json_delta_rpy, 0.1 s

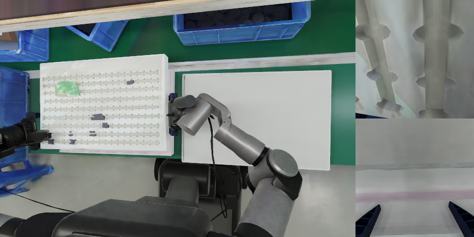R 308 47 84, -1 52 -85, -100 -1 0, 102. L 250 624 111, 17 0 -99, -99 2 -17, 102. Camera 300 -198 995, -1 22 -98, 0 -98 -22

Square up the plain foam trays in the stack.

{"right": {"position": {"x": -5.2, "y": -3.1, "z": 0.2}}, "left": {"position": {"x": -5.4, "y": -3.2, "z": 0.0}, "rotation": {"roll": -0.6, "pitch": 0.0, "yaw": -0.1}}}
